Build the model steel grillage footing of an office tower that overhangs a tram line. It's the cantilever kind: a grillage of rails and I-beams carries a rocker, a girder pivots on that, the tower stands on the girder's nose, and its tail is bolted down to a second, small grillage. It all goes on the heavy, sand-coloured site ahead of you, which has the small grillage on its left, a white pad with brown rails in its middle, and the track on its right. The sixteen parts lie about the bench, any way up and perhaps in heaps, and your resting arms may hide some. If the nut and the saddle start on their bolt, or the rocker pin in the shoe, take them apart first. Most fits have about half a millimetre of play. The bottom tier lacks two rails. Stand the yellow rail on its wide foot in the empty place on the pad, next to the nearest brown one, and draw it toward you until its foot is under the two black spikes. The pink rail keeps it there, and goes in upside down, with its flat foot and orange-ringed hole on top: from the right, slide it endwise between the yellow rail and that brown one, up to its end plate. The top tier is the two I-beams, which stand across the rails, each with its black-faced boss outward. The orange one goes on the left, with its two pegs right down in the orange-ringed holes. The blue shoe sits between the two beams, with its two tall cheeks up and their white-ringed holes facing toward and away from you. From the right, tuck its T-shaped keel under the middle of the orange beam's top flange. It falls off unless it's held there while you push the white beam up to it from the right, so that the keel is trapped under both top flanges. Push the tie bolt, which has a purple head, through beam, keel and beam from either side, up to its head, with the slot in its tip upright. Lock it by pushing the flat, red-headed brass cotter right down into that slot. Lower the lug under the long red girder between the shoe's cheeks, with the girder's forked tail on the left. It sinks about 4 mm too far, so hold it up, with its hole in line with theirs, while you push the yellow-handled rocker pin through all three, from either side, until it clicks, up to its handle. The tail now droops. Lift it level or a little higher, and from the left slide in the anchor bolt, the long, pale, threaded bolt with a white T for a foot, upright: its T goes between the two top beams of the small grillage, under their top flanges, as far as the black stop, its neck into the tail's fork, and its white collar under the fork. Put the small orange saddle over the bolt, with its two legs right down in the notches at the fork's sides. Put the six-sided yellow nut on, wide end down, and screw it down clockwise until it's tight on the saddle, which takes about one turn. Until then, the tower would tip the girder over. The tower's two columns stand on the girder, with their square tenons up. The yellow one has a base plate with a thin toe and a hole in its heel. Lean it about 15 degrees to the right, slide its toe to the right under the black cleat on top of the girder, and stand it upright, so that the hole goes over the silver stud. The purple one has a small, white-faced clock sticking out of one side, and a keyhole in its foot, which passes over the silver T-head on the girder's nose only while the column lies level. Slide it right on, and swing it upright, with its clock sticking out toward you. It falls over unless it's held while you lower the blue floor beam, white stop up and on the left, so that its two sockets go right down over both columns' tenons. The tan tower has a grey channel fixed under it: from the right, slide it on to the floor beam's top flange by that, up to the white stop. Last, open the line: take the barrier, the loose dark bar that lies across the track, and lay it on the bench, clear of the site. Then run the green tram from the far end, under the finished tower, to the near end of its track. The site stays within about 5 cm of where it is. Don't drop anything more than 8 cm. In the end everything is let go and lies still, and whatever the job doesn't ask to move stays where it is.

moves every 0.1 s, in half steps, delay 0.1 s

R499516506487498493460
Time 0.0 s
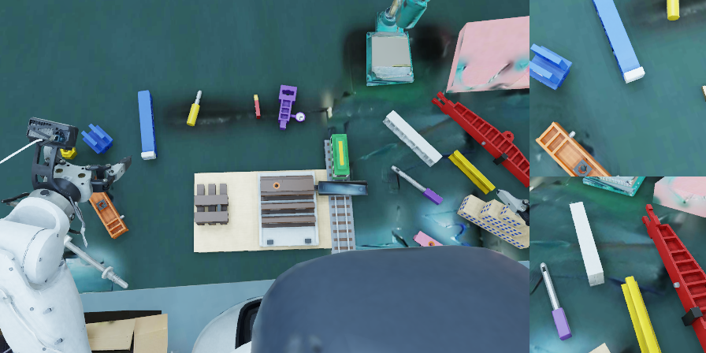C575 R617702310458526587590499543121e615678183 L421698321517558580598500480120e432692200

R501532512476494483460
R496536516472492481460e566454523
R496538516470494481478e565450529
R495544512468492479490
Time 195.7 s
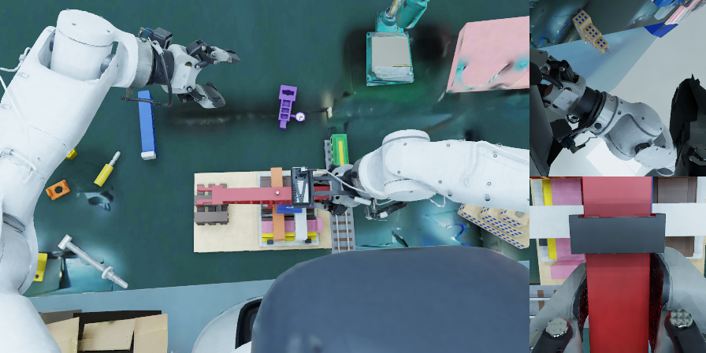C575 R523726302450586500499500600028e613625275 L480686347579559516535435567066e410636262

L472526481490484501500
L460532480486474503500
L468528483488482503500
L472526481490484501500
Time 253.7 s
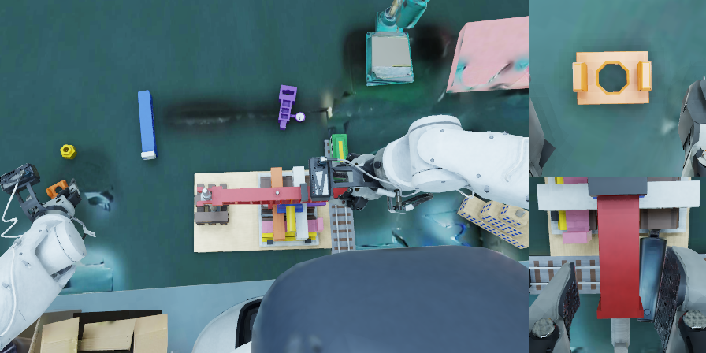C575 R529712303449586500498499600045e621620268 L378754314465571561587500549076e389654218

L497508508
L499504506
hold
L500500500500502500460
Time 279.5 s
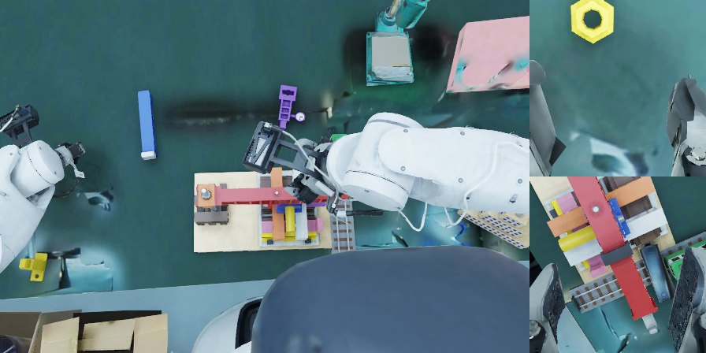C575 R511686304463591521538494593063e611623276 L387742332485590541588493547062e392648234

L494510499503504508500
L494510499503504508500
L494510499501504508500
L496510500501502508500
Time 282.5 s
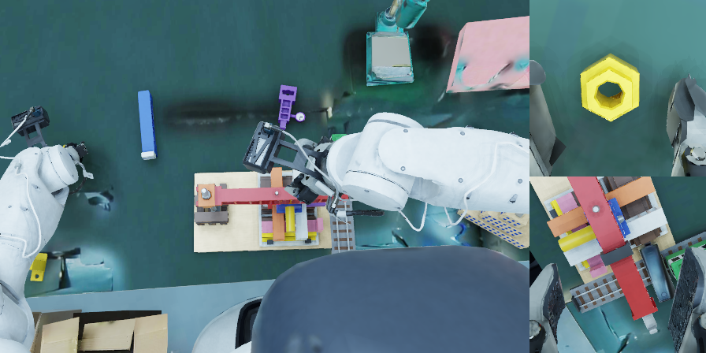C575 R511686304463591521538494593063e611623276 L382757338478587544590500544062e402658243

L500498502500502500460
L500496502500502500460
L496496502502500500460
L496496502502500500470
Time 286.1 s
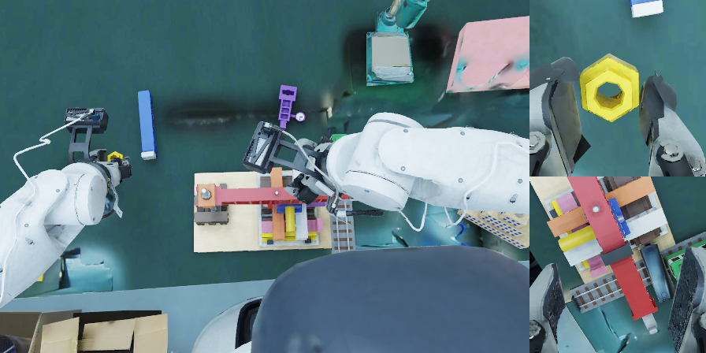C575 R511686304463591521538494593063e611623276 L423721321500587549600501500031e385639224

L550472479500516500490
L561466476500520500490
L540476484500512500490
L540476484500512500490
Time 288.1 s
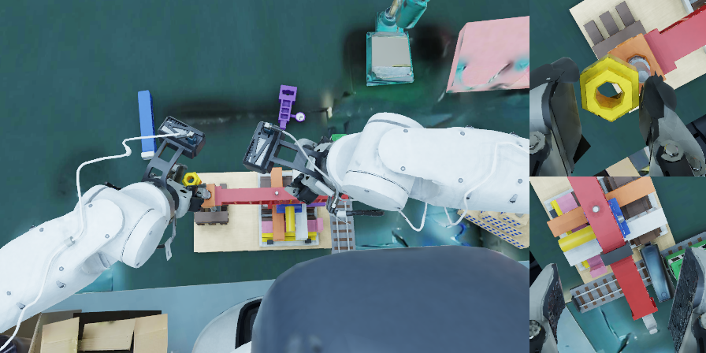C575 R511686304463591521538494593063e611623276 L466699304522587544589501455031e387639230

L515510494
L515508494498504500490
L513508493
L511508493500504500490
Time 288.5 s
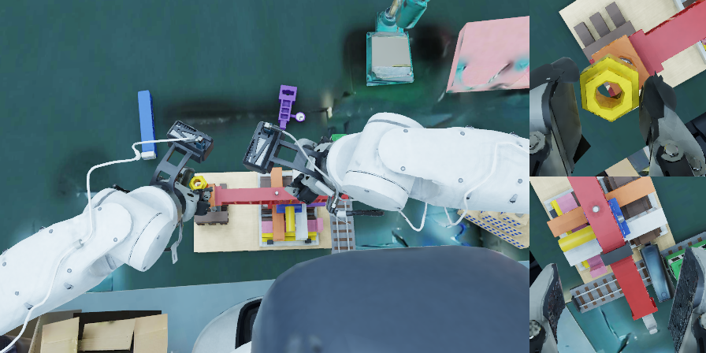C575 R511686304463591521538494593063e611623276 L468700303522587543588501453031e388640231

L509508495
L506506497
L504504498
hold
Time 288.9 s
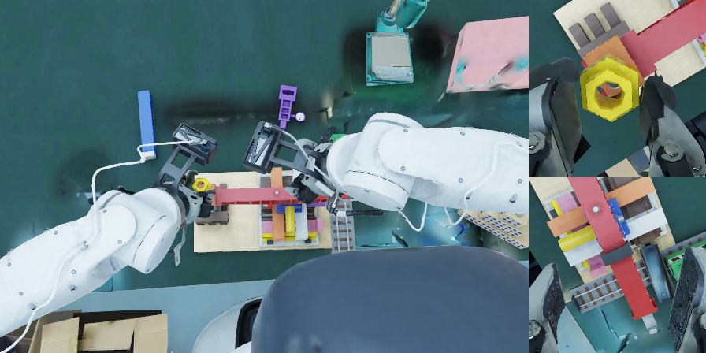C575 R511686304463591521538494593063e611623276 L470701302523587543588501452031e388640232

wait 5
L498504498500500500505
L498506498
L498506498
hold
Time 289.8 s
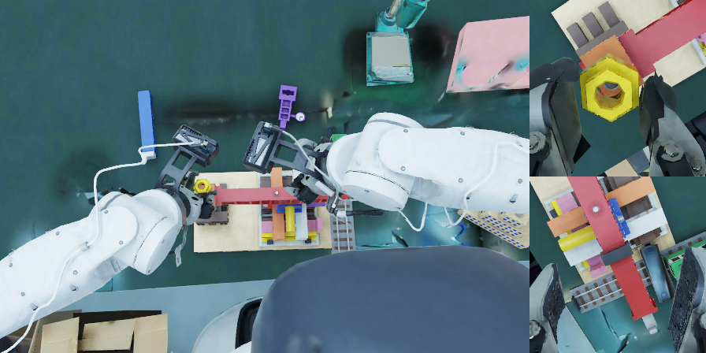C575 R511686304463591521538494593063e611623276 L470702302523587543588501452031e388641232

L498506498
L500510500
L500514498
L500514498
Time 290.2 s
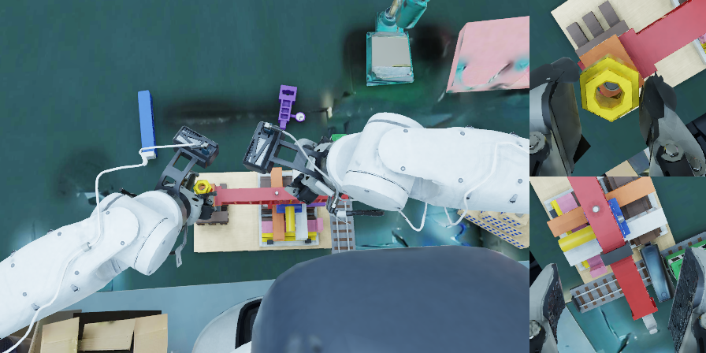C575 R511686304463591521538494593063e611623276 L470704302523587543588501452031e388641231

L500516498
L500516500
L500514498
L500510498
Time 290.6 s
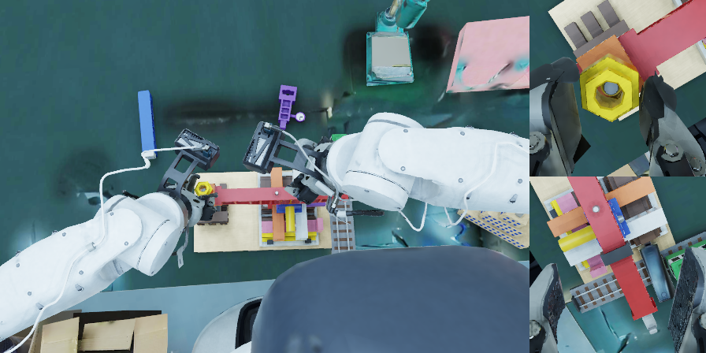C575 R511686304463591521538494593063e611623276 L470707302523587543588501452031e388642231

L502510498
L502512500
L500512500
L500510498
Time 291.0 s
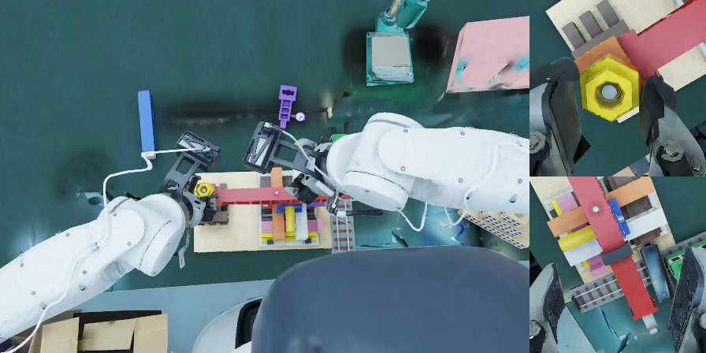C575 R511686304463591521538494593063e611623276 L470709302523587543588501452031e389643231

L500510498
L500512498
L500508500
hold
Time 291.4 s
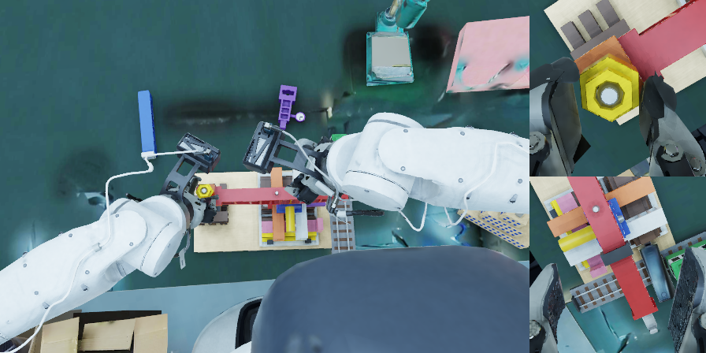C575 R511686304463591521538494593063e611623276 L470711302523587543588501452031e389644231

hold
hold
R528494503
R550490505
R554488506
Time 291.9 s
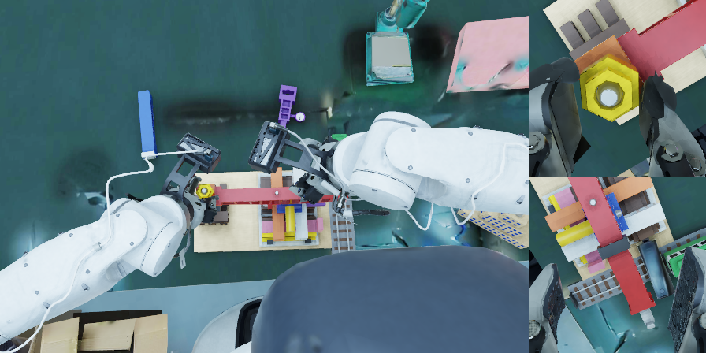C575 R514685304463591520537494593063e613623274 L470711302523587543588501452031e389644231

R530492501
R524492501
R524492501
R526492503
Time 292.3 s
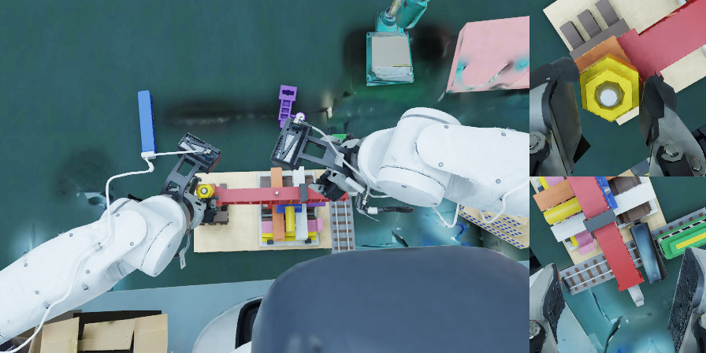C575 R521684305463591520538494593063e619623270 L470711302523587543588501452031e389644231

R520492500
R516494500
R514494501
R514494501
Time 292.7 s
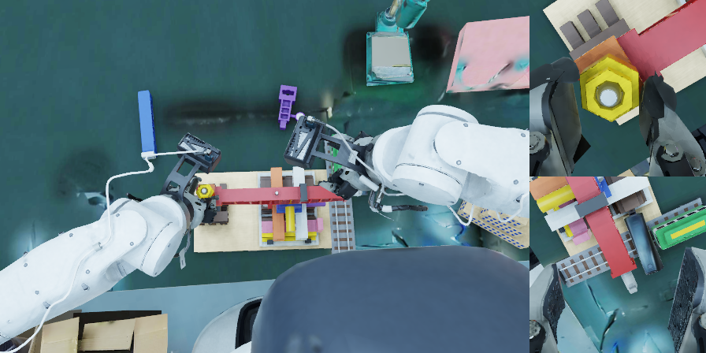C575 R526683305463591521538494592063e623623267 L470711302523587543588501452031e389644231

R514494501
R514496499
R508496499
hold
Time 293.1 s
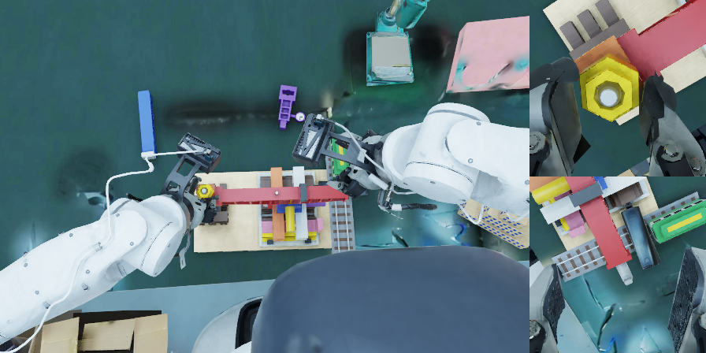C575 R528682306463591521538494592063e625623265 L470711302523587543588501452031e389644231

hold
hold
L500500500500500498518
L500500500500500498518
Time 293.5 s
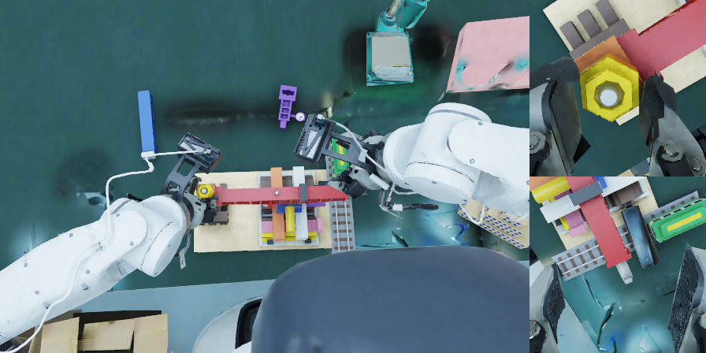C575 R528682305463591521538494592063e625623265 L470711302523587543588500452033e389644231

L498500500500500500512
hold
hold
hold
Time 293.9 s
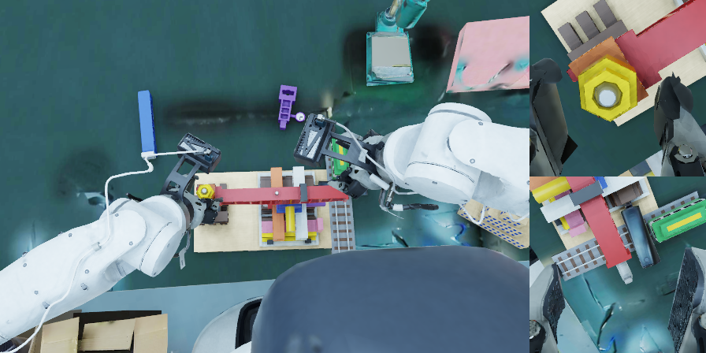C575 R528682305463591521538494593063e625623265 L470711302524587543587500451047e388644230

hold
L498500500507500493500
L496502500514498483500
L497506492496498496500
L497508492477500512500
L505496507474500515500
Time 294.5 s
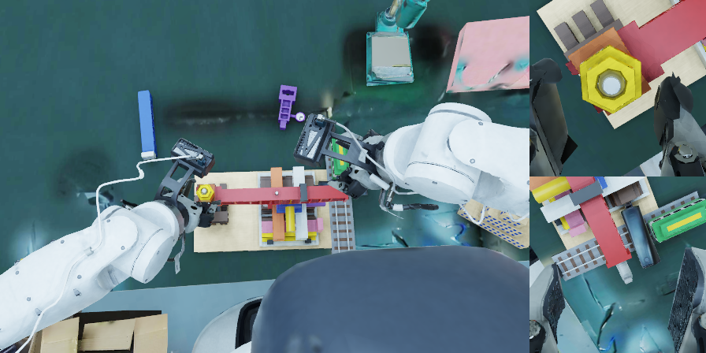C575 R528682305463591521538494593063e625623265 L469712300526587542588497452047e388643229

L503494510476500518500
L505496509476500518500
L503498508474500515500
L503498506474500515500
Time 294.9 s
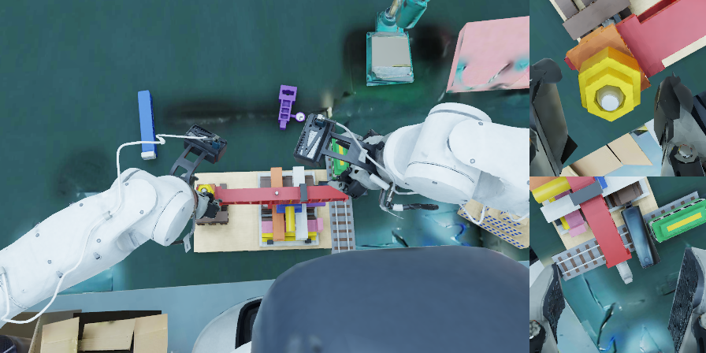C575 R528682305463591521538494593063e625623265 L469712301515596524588498452047e394645241

L501498506474500517500
L503500506474500517500
L501500508474500517500e546466563
L502500504485500510500e526468539
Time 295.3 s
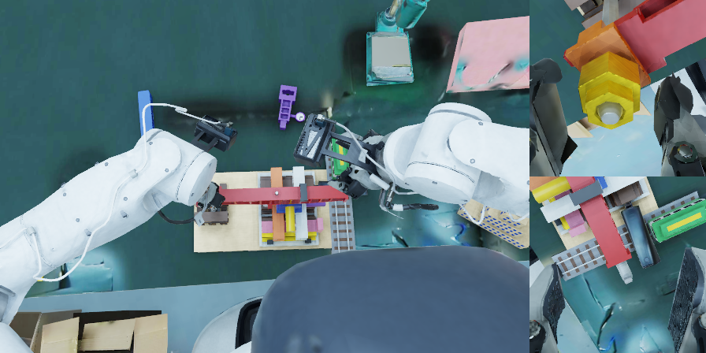C575 R528682305463591521538494593063e625623265 L470713300503600503588499453047e402644252

L495496510
L498500502500500502460
L500500500500500500460
L500500500500500500466
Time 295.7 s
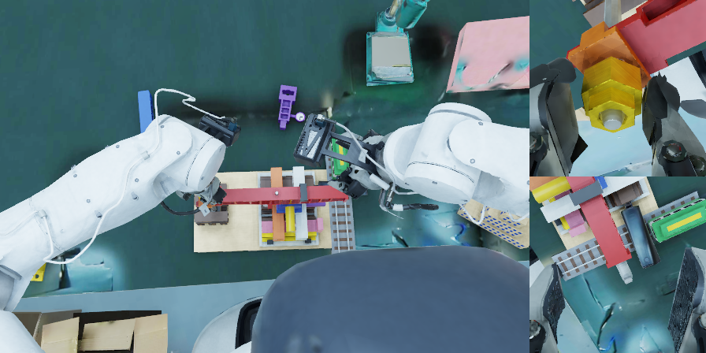C575 R528682305463591521538494593063e625623265 L469712301499600499588501453031e405640257

L500500500500500500470
L500500500500500500470
L500500500500500500470
L500502500500544500490
L500502500500588500490
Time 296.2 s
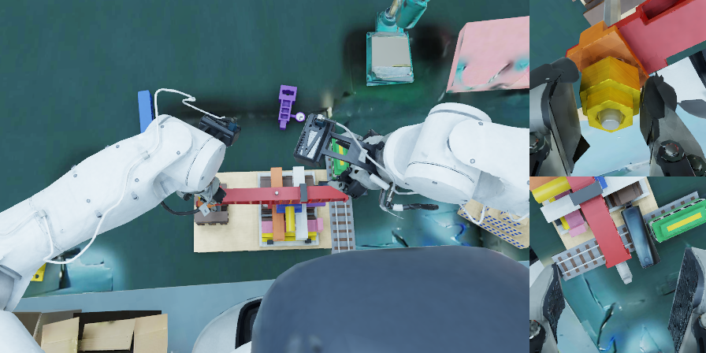C575 R528682305463591521538494593063e625623265 L470712301499600499580500440031e405640257

L500502500500598500490
L500502500500598500490
L500502500500598500490e499464508
L500502500500598500490e499460510
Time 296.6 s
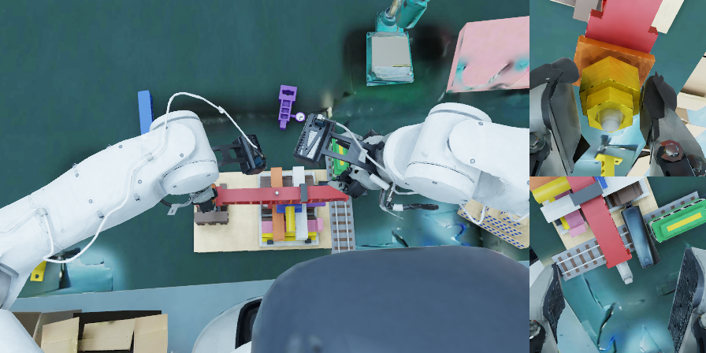C575 R528682305463591521538494593063e625623265 L470713301499600500526500403031e405637258

L496502500502598502490
L498502498500598502490
L500500496498554500518
L500500496500510500518
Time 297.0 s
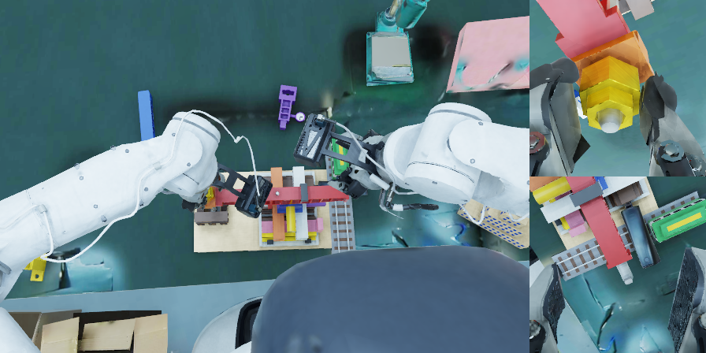C575 R528682305463591521538494593063e625623265 L470713301499600501456500410033e405633259

L500500498500500500515
hold
hold
hold
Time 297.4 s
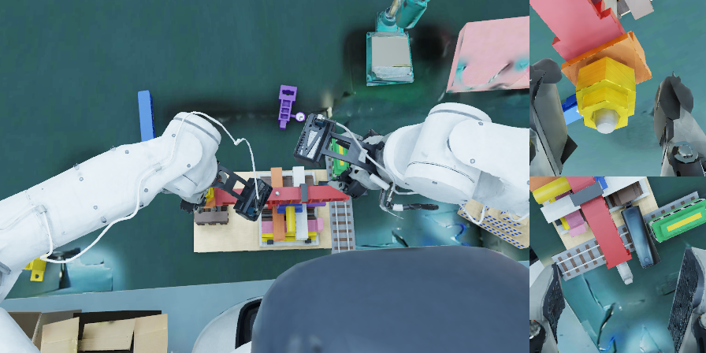C575 R528682305463591521538494593063e625623265 L469713300499600501457500410048e405633259

hold
L500502500500460500500
L500502500500420500500
L498500502502410500500e503476506
L500500502502410500500e503476506
L498498502500412502500
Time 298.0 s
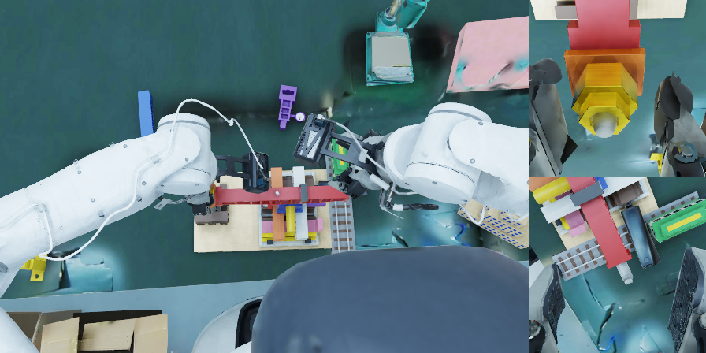C575 R528682305463591521538494593063e625623265 L470713301499600501521501402048e405631259

L498498500500412500500
L500500502500450500500
L500500500500490500500
L502500500500500500460
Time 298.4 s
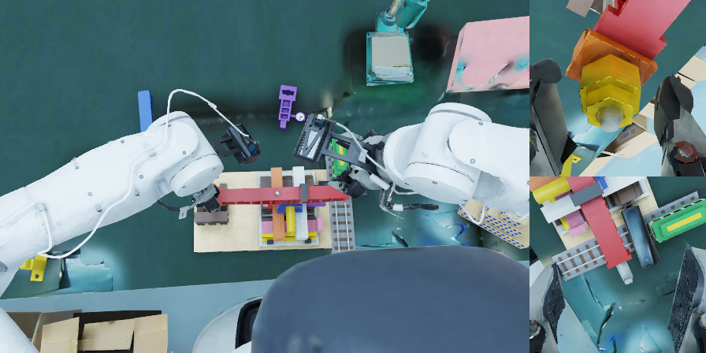C575 R528682305463591521538494593063e625623265 L469713301499600500556501417048e405631259

L502500500500500500460
L502500500500500500466
L500500500500500500470
L500500500500500500470
